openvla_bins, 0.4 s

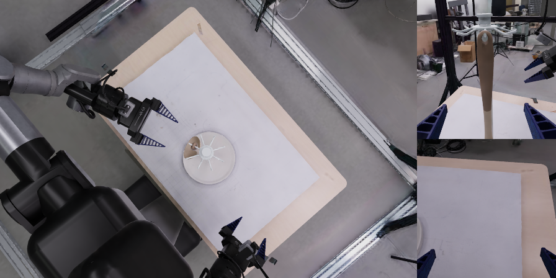R 146 303 1047, 55 -57 61, 74 67 -5, 103. L -117 -17 921, 89 46 -5, -47 88 -6, 79. Camera 1275, 0 -8 -100

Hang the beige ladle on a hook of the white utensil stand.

done
